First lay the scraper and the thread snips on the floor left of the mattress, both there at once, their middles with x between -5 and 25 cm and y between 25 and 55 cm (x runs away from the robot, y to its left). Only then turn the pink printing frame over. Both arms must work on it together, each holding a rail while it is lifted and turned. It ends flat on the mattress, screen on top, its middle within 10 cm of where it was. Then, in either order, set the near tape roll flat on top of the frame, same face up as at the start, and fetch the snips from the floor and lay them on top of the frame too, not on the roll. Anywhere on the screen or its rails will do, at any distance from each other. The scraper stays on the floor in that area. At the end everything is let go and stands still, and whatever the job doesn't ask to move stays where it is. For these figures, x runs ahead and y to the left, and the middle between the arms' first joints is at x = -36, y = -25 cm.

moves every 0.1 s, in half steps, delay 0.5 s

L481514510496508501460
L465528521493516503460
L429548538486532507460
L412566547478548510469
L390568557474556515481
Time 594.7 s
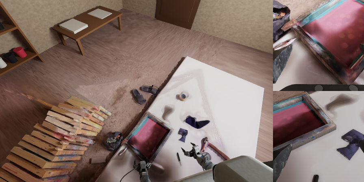C553 R611805324467558574592501540101e675728193 L510808299489559580599500513102e521730155

L392570557472560515490
L394574555471562512500
L390576555470562514500
L393576553475554513500
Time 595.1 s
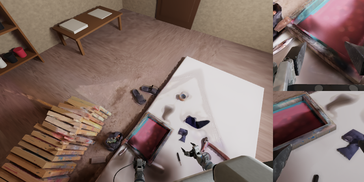C553 R611805324467558574592501540101e675728193 L506814302501564577600500499062e511733160

L397574552477546512500
L424560539484528507500
L447542530491512504500
L476526509496504501500
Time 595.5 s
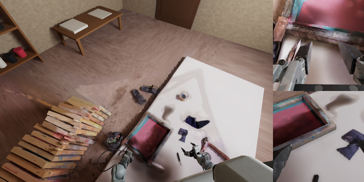C553 R611805324467558574592501540101e675728193 L485829314528580553586504450043e474734190

L491510504
hold
hold
hold
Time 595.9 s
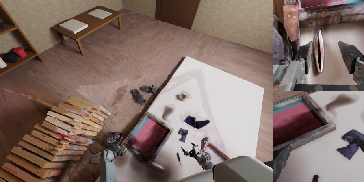C553 R611805324467558574592501540101e675728193 L469842323535588533568501427043e466736218

L504524499500496500500
L504550499500492500500
L505564495498492500500
L499564494498492500500
